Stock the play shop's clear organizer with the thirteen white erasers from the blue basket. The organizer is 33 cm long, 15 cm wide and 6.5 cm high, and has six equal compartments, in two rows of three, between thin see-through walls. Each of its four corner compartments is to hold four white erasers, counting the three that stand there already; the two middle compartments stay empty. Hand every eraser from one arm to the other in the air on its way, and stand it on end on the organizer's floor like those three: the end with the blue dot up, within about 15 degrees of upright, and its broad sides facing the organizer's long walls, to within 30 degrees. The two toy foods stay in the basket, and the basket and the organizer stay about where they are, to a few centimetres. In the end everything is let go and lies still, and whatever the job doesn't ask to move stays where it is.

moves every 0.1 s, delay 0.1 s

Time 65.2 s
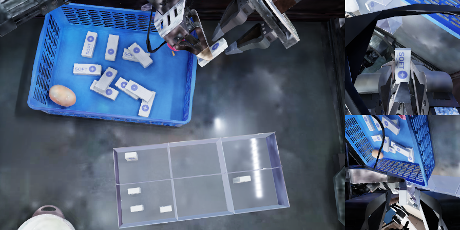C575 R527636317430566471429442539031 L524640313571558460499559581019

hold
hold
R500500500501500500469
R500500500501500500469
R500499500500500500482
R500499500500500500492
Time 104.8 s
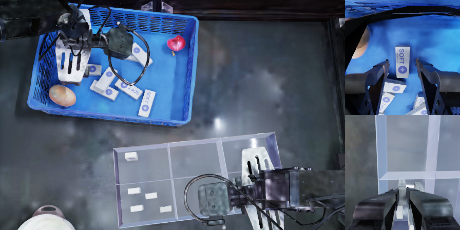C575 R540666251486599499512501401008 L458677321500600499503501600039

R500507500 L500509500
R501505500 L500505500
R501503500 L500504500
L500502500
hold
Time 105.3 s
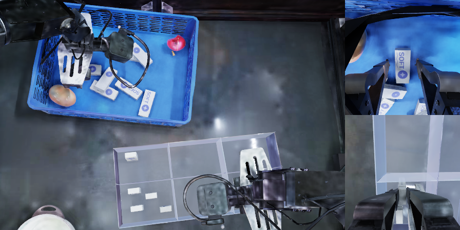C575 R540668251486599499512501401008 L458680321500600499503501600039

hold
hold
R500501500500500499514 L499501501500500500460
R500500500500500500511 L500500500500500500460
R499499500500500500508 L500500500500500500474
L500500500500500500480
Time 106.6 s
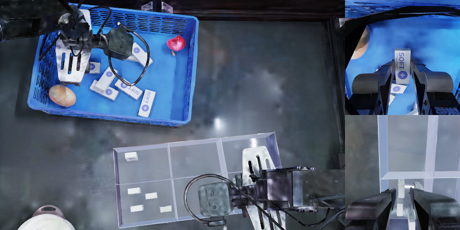C575 R540661251485599499513500401017 L458674321500600499504501600020

R500452530488531500500 L533436502491486481490
R502458552482544499500 L554445497485484476490
R503462565478551498500 L568453494481483473490
R503465576475555500531 L579460489479486471490
R502467580473555502531 L584464486478490471490
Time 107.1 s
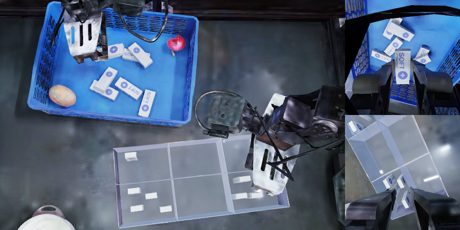C575 R540643269484597485458479411023 L477654319530594483488521597020

R500470582472553505519 L586466487479493471490
R498471583471552507500 L586467487480495472490
R495475581470550510500 L578466490484497475490
R493477581471549512500 L571464495487497477490
R488484567474543514500 L552470498492498483490
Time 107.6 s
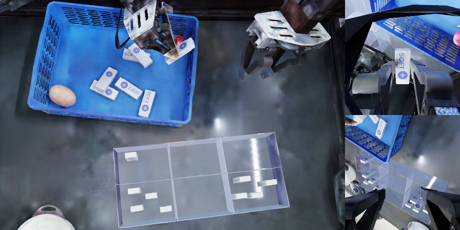C575 R540633304457584468414451485047 L512643315564568465493551586020

R484490555476538515500 L537476499495499488490
R476503526483525512500 L520490495496500495490
R472511504489515508500 L510501491496501499490
R476513492495507504500 L505500493
R481512490497503502500 L504494496
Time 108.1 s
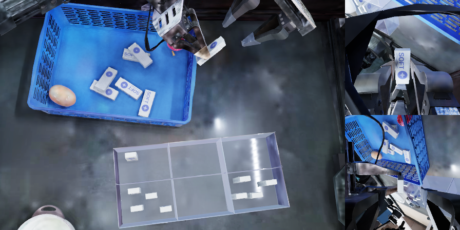C575 R531634319432567471428442538047 L523642314570559460497558581020

R488508493499501501483 L503490499
R493505495499501501483 L503489499
R495502496499500501489 L502489500
R496501495 L502489500
R497500496 L502490500
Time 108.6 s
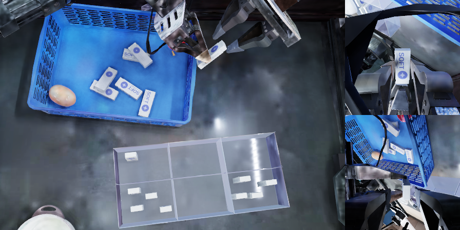C575 R528636317431566471428442539031 L524642313570559459498559581020

R498500497 L501491500
R499499498 L501493500
R499500497 L500494500
R499499498 L500495500
R499499498 L500495500
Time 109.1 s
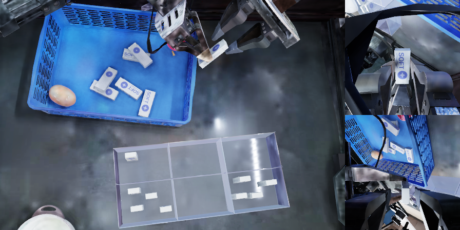C575 R527637317431566471428442539031 L524641313570558459498559581020

L500495501
L500496500
L500497500
hold
hold
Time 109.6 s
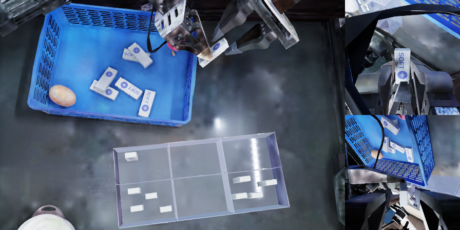C575 R527637317431566471428442540031 L524640313571558460498559581020

hold
hold
R500499500501500500469
R500499500501500500469
R500499500501500500482
R500499500500500500492
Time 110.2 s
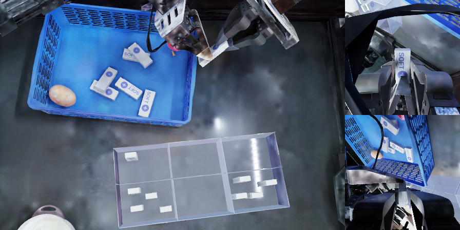C575 R527637317431566471428443539009 L524640313571558460498559581020

R500499501500500500493
R500499501500500500493
L500500500500500500521
L500500500500500500521
L500500500500500500517
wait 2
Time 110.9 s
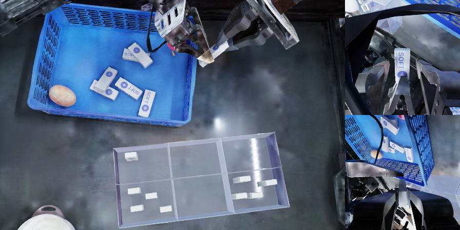C575 R527637316431566470428443539008 L524640313571558460499559581039

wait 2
L492490507501499499500
L484479514
R506489506503499501493 L468479519500494510500
R512480511506497501493 L456486524499489522500
R509482501513484498493 L447510513499482538500
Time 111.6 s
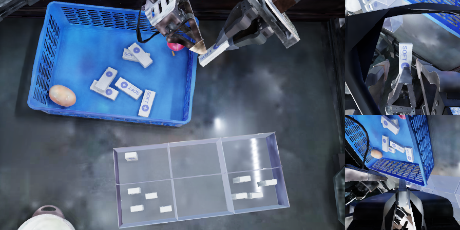C575 R528635317431566470428442538008 L518634316568562462492559580039

R503488489519473494493 L442531501501477548500
R488495468526460492493 L439549494506471550500
R475500453529452492493 L439560489511469549500
R465505443531448493493 L445554494515473537500
R461509440532447494493 L451545500517478527500
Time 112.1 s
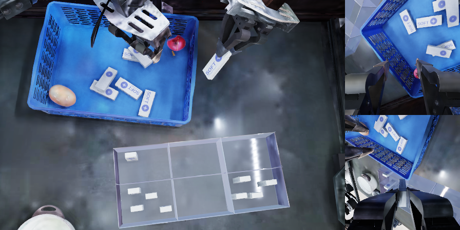C575 R523631305457584466421447469008 L491650313520597487424524561039

R458514440532447495493 L463533504513486517500
R456519441531447496493 L471527504508492511500
R457524443530448498493 L480526502503497508500
R457527447529449499493 L485528500500499507500
R465530458526456500493 L490522500499499506500
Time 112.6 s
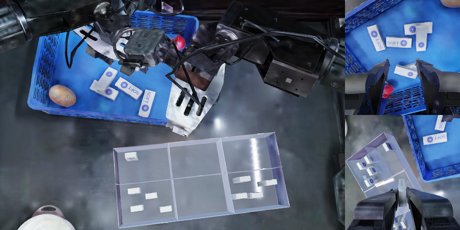C575 R506638278482597485477480405008 L481659313506600499415505552039

R472530468523462500493 L493518500499499505500
R484529485515476500493 L494516501499500504500
R492528496508487500493 L494516500499500504500
R500524501503496498493 L494516501499500504500
R505522502501499496493 L495516501499500504500
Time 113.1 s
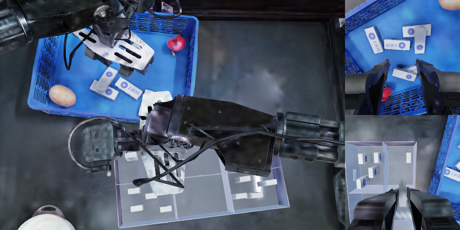C575 R498648269483598498512501401008 L480660313505600499414505551039

R505516500500499497493 L496512501499500503500
R504512501 L497507501
R503510501 L498504501
R503508500 L498502501
R503508500
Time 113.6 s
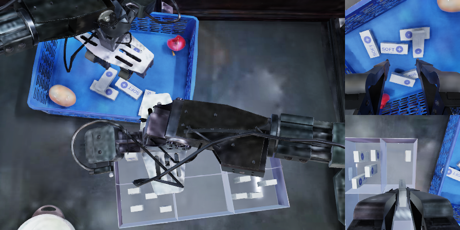C575 R499650269484599498513501401008 L479663313502600498414503551039

R503508500
R502506500
R501504500
R501502501
hold
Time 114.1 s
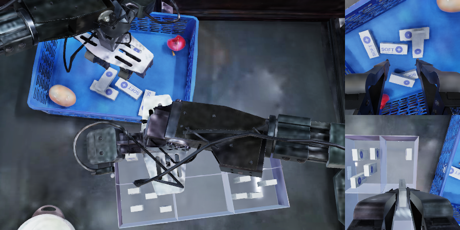C575 R499651269485599498513500401008 L479663313502600498414503551039

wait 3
R500506501 L491498505501499500500
R500512500 L482496510501498499500
R500525501 L474503509501497498500
R500535501 L472509507502499498500
R499534500 L484523498501501499500
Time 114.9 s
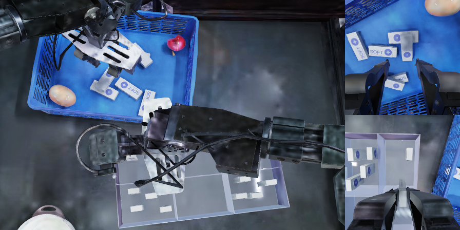C575 R499659269485599498513500401008 L471667316502600498413502549039

R500529500 L498532491500503500500
R500520500 L505527491500503500500
R500515500 L504523492
R500510499 L503514495
R500508499 L502510496
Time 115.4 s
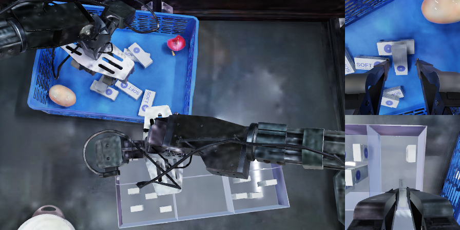C575 R499668270485599499513501401008 L470676314502600499413502550039

R500504500 L502507496
R500502499 L501504496
L501503497
L501502496
L502502496
L502502496
L501502497
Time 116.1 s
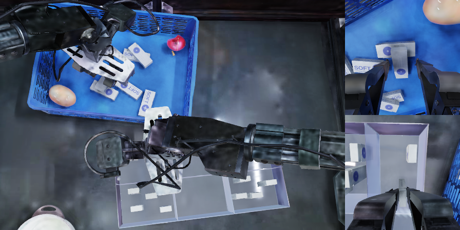C575 R499669269485599499513501401008 L470677314502600499413502550039

L501501498
hold
hold
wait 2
R500500500501501500514 L500499500500500500461
R500500500501501500511 L500499500500500500461
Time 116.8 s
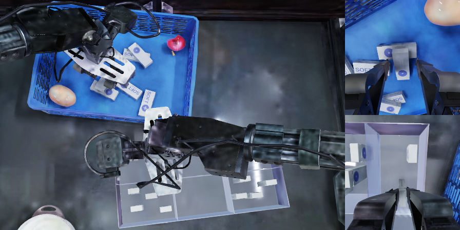C575 R499669269485599498513500401009 L470678313502600499414502551032

R500500500500500500508 L500500500500500500475
L501499500500500500480
L500499500500500500480
L500500500500500500481
R497487501501500501500
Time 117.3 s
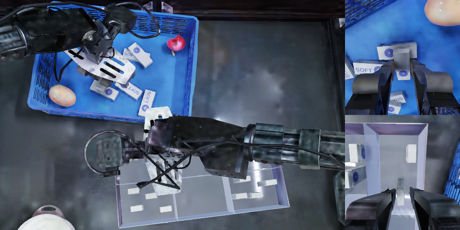C575 R499669270485599499512500401017 L470678313502600499414502551020

R494474501501500503500
R495457504501501504500 L503487502501500499490
R495443506500503504500 L506475504502500497490
R504440515494516504500 L505455507501500495490
R513443524488529503500 L505439509500501493490
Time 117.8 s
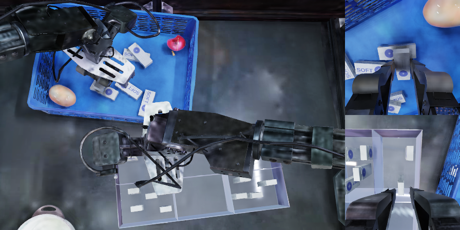C575 R500657270486599497508498400017 L471673313502600498414503551020

R528449542480542503500 L520437507493510483490
R539452552476549503500 L535442505486518472490
R546456559473553504531 L557447505487523458490
R549460561472554504531 L572449505489524449490
R549464560471553505519 L584457500496521445490
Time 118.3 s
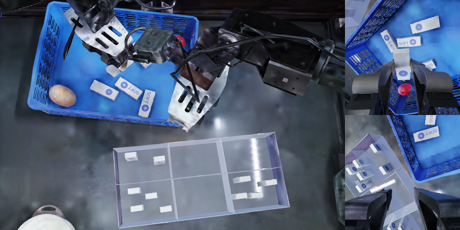C575 R515640291475594477440466427045 L488651313541588476445544571020

R548467559470552507500 L589460498501517444490
R543475557469550508500 L581462502505509451490
R539481556468549509500 L570462507507503459490
R527489545470543510500 L551470507506500472490
R518495535473539511500 L537478505504499481490
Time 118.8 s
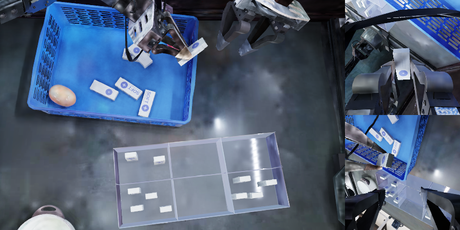C575 R533630317444576469418444510047 L519639315583548472495557582020

R497506512481525509500 L520492499500500491490
R482514496488514506500 L510503494498500497490
R478515490494506503500 L504503496
R482513490497502502500 L502499498
R489509494499501501483 L501497500
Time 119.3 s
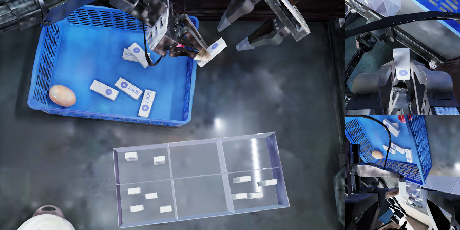C575 R529634318431566471428442538047 L524640313585543471498558581020

R493508497499501501483 L501496501
R495504497500500501489 L501496501
R496503496 L501496501
R497502497 L501497501
R498501498 L500497501
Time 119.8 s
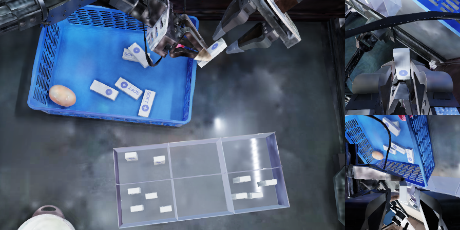C575 R527636317431566472429442539031 L524640313586543471498558581020

L500498500
L500498500
hold
hold
hold
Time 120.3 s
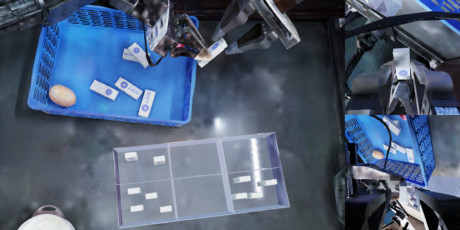C575 R527636317430566472429441539031 L524640313586542471498559581020

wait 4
R500499501500500500469
R500499501500500500469
R500500501500500500483
R500500501500500500492
R500499501500500500493
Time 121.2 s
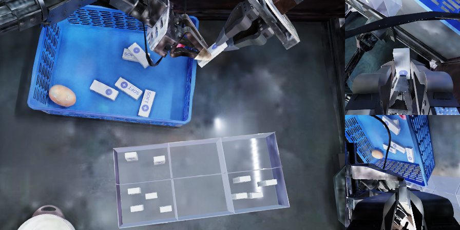C575 R527636316430566471429441539008 L524640313586543471498558581020

R500499500500500500493
L500499500500500500521
L500499500500500500521
L500499500500500500517
hold
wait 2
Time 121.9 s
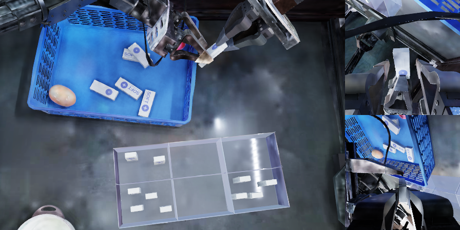C575 R527636316430566471429442539008 L524640313586543471498558581039

hold
L491490506501500499500
L482482512502499499500
R505493506501499500493 L460484514499498501500
R511488513503499500493 L441490515496497505500
R507487504509488498493 L427508508485492516500
R502487494515478495493 L421523501475487526500
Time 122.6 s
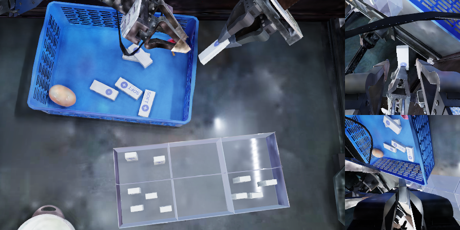C575 R528634318432567471427441535008 L510635316585545472494561579039

R485492474522466494493 L430532494469480534500
R471496459526459493493 L439535492467476540500
R458501446528454494493 L454533490470472541500
R453504442529453495493 L463530489473469542500
R450507441529453497493 L469529491478465541500
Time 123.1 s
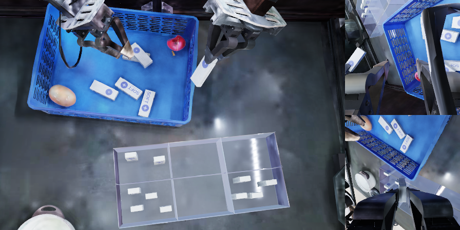C575 R519631304455583466421445472008 L484645314565571471436571530039

R449510441528454498493 L473528491482462540500
R448513443528455499493 L476526494487458538500
R448515445528456500493 L478526495491455537500
R450518448527457501493 L480529496496453535500
R451520450526458502493 L481533497500452534500
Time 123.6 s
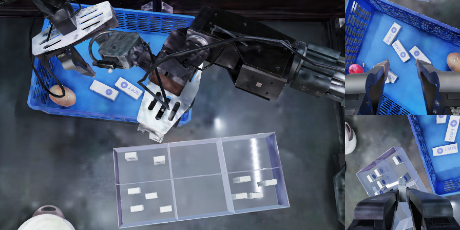C575 R497637278477595480465473411008 L474655311532593481412522458039

R461523462523464502493 L483531500504454528500
R470524472520470503493 L485527502508456524500
R483522488513482503493 L488526503507469517500
R492520499507491502493 L491526501505481512500
R499515503503497500493 L494524498502493508500
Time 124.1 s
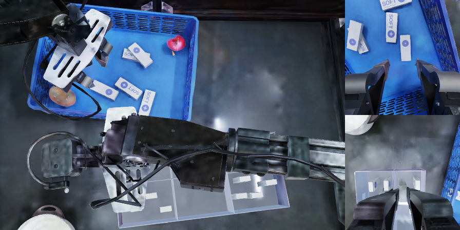C575 R484648263480598496511499401008 L469662311506600499453502412039

R504511502 L495522496500498506500
R504506502 L496518496499501505500
R503503502 L496515496498500504500
R503501502 L495514498498500504500
R503501501 L495512498499500504500
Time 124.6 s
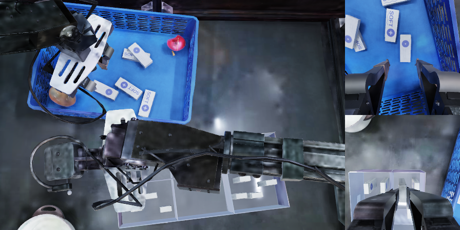C575 R484651263480598498512500401008 L469665310503600501456502410039

R503501502 L495513498499500504500
R502500502 L495512499499500504500
R502499501 L496510499499500503500
R501497501 L497506499
R500497501 L498503499
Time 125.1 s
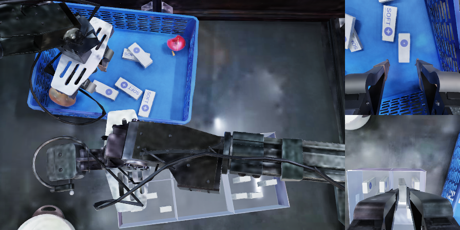C575 R484652263481598498513500401008 L468667310501600500456500410039

R500496501
R500496501
R500496500
R500497500
R500498500
R500499500
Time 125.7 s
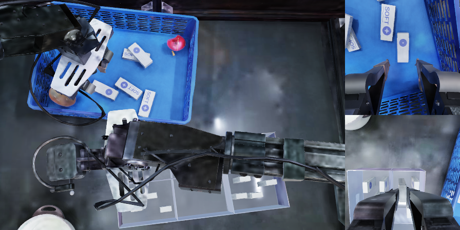C575 R484651263480598498513501401008 L468668310500600500456500410039

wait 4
R500509501 L500507500
R499518501 L500514500
R500533501 L500523500
R500545501 L500529500
R501545500 L499526500
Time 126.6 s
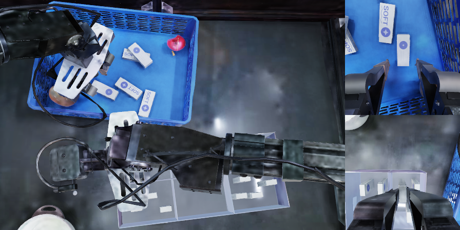C575 R484657263478598499513501401008 L468674310500600500456500410039

R501539500 L499520500
R501529500500500497493 L499513500
R501523500 L500509499
R502519499 L500505499
R502515499 L499503500
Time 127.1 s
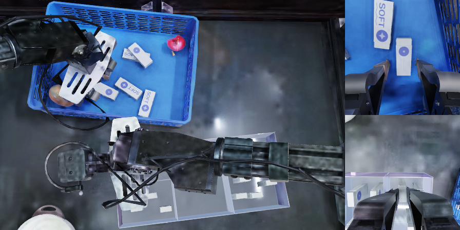C575 R484665264478598499513501401008 L468680310500600500456500410039

R502514499
R502513499
R502513499
R502513499
R502509499
R501505499
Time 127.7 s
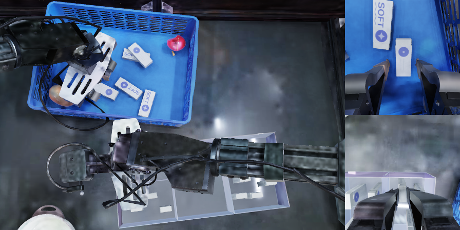C575 R484668264480598498513501401008 L468680310500600500456500410039

R501502499
hold
hold
hold
hold
R500500500500500500514 L500500500500500500461
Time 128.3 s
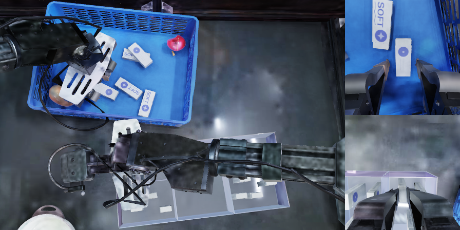C575 R484668264481598498513501401008 L468680310500600500456500410039

R500500500500500500511 L500500500500500500461
R500500500500500500508 L500500500500500500474
L500500500500500500481
L500500500500500500481
L500500500500500500481
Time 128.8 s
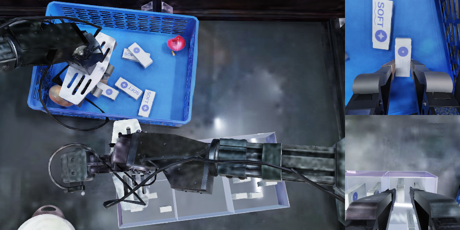C575 R485668264481598498513501401017 L468680310500600500456500410019

R497487500500500502500
R494475501500500503500
R495458504500501503500 L503489502501500499490
R495442506500502504500 L506478504502500497490
R507441514494513503500 L506462504502500497490
R518447522488524501500 L506448505502500497490
R531451538482536501500 L514441506496490491490
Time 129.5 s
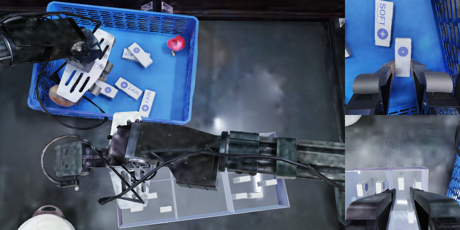C575 R487654266482598494500494400017 L468673310500600500456500410019

R541453548479542501500 L522439507491481485490
R550457554477544502531 L540445509482473480490
R554462556476543502531 L554452509477469476490
R555467554475543503519 L567458507473470474490
R554469554474543504500 L573462506472473473490
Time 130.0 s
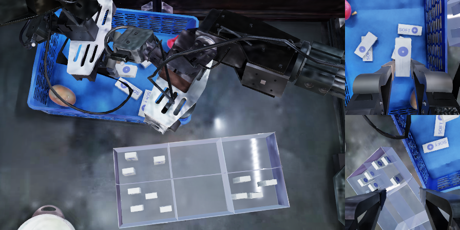C575 R507639289473593476440464428047 L486653312531593480490482402019

R554473554473543505500 L577464503472478474490
R553474555473544506500 L579466501473482474490
R550478553472544507500 L571466502478487477490
R546481551472543509500 L563464504483490479490
R532488538475537510500 L546470503489494485490
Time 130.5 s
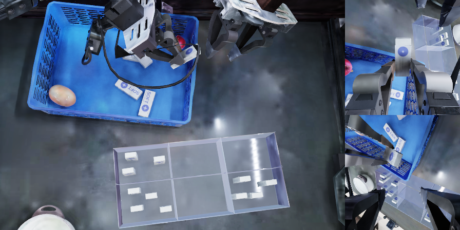C575 R528631311450580468417445492047 L513643313563568464503451413019

R520494528478533510500 L534476502493496489490
R497506508485521508500 L517490500495498495490
R482515494490511505500 L507501498496499499490
R478515488495504503500 L502500499497499499490
R481513488497501502500 L502495500
